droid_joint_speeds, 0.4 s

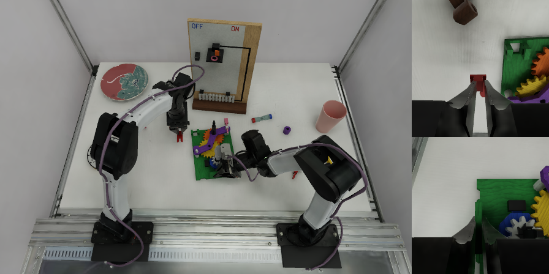R joints 36 101 34 23 -53 -39, 204 -7 36, -13 90 -42, 99 14 0, 8. L joints -26 115 91 -53 -7 -29, 362 134 73, 25 0 -97, 6 -100 1, 12. Camera -169 18 962, 49 2 -87, 1 -100 -1

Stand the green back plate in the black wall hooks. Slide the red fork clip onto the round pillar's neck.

[0.00, 0.00, 0.00, 0.00, -0.02, -0.02, 1.00, -0.27, 0.18, 0.04, 0.07, -0.06, -0.34, 1.00]
